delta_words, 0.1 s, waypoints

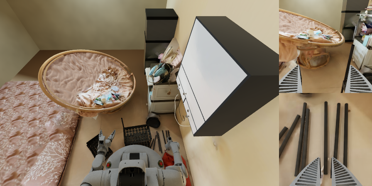R 358 1597 480, -3 95 30, 100 0 9, 28. L -288 1101 461, -1 39 92, 100 0 2, 119. Camera 1652, 1 76 65, 100 -1 0

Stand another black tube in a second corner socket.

R left 1 down 9 away 8 tipaway 0 close 1 L close 1
